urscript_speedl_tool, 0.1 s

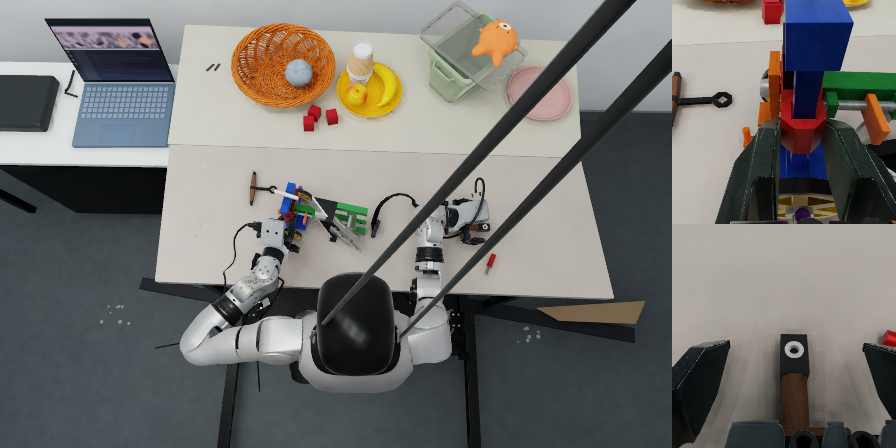R 379 1011 329, 88 47 -1, -1 0 -100, 81. L -110 963 326, 24 35 91, 97 -6 -23, 22. Camera 1046, 1 95 31, 100 -1 0

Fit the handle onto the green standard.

speedl(in_tool([0.000, 0.000, 0.000, 0.00, 0.00, 0.00]), a=5) # right
rq_move(13) # right
speedl(in_tool([0.000, 0.000, 0.000, 0.00, 0.00, 0.00]), a=5) # left
rq_move(255) # left
